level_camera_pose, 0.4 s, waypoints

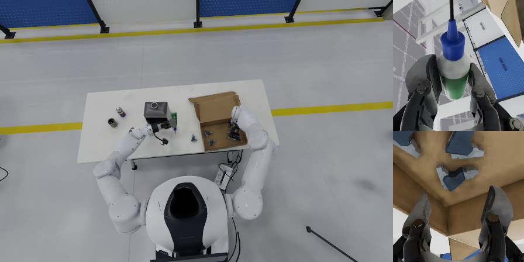R 268 1280 556, 2 100 6, -94 0 33, 70. L -150 1120 518, 94 7 33, -20 90 40, 36. Camera 1335, -1 93 38, 100 1 0
R567820389502600506406500533070 L462780379594507533480590540036

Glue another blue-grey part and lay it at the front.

R567830389502600506406500533070 L462780379594507533480590540022
